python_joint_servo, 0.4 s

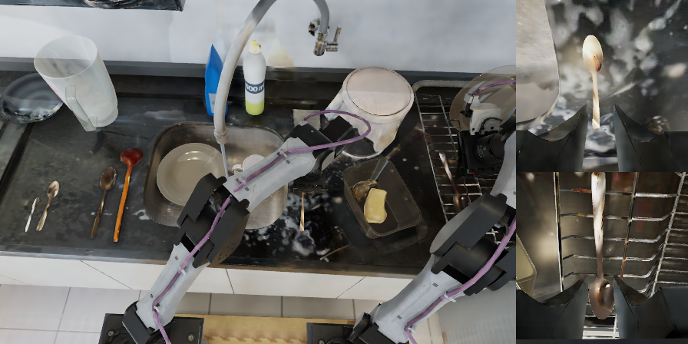R joints -35 117 111 -66 -11 -39, 367 -470 147, 36 -1 -93, 10 -99 5, 25. L joints -45 135 120 -63 -7 -43, 343 -115 56, 24 -7 -97, -3 -100 6, 25. Camera -32 0 849, 48 1 -88, 4 -100 1
right.servo_j([-0.606, 2.035, 1.932, -1.151, -0.199, -0.687])
right.gripper.move(0.025)
left.servo_j([-0.779, 2.353, 2.097, -1.094, -0.121, -0.743])
left.gripper.move(0.025)

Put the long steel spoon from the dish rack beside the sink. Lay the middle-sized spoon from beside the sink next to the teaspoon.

left.servo_j([-0.787, 2.351, 2.095, -1.093, -0.134, -0.753])
